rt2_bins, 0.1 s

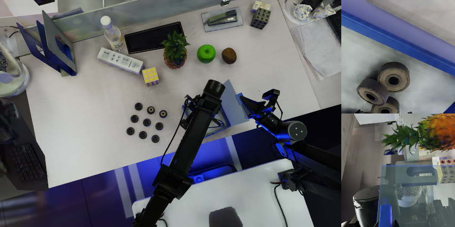R 348 -151 174, 82 57 5, -2 12 -99, 8. L 360 -32 28, 4 -7 -100, 84 54 0, 31. Camera 274 132 882, 13 -4 -99, -26 -96 1

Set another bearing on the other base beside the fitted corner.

0 128 128 128 128 128 128 255 128 128 126 128 128 128 165
